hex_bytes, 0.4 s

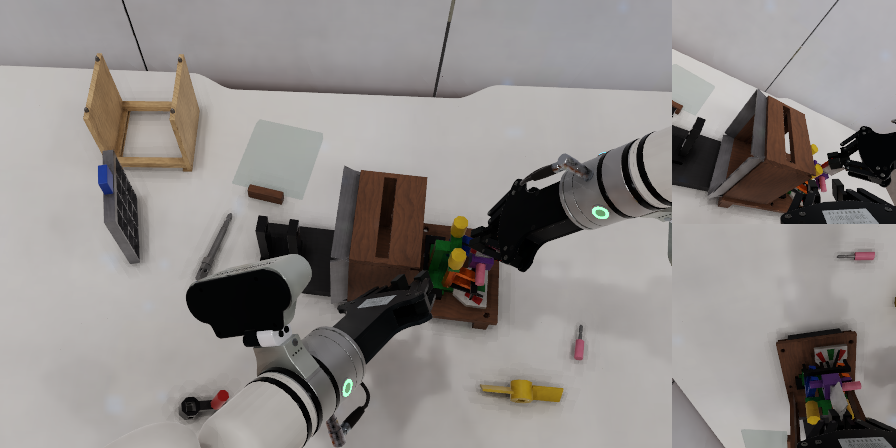R 148 649 316, -49 86 14, -23 2 -97, 6. L 70 622 254, 51 54 67, 79 -61 -11, 20. Camera 776, 0 89 46, 100 0 0

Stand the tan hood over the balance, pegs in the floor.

7EA7C17F280D7FB7FCFFF9C16BC6EC8DF8368A4A93
